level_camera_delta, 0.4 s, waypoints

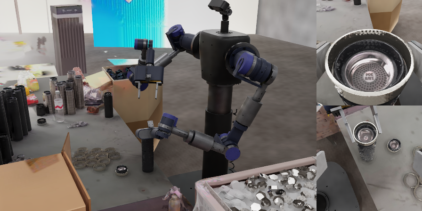R -57 590 1762, -5 79 -62, -100 0 8, 84. L -57 746 1648, -24 36 90, 97 1 26, 68. Camera 974, 0 34 94, 100 0 0

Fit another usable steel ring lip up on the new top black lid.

R500500500500500500501 L500507500500500500495
